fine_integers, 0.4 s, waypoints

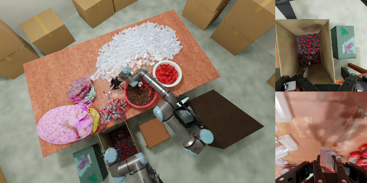R 932 17 53, 17 64 -75, -97 25 0, 34. L 438 370 217, 8 19 -98, 37 91 21, 87. Camera 419 96 1349, 22 -19 -96, -66 -75 0
93156,1722,5267,-15370,19789,5828,3407,43842,37011,21653,5933,30270,3176,8749

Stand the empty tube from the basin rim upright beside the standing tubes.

93131,1663,4699,-15371,19798,5859,1231,43842,37003,21646,5935,30271,3178,8760
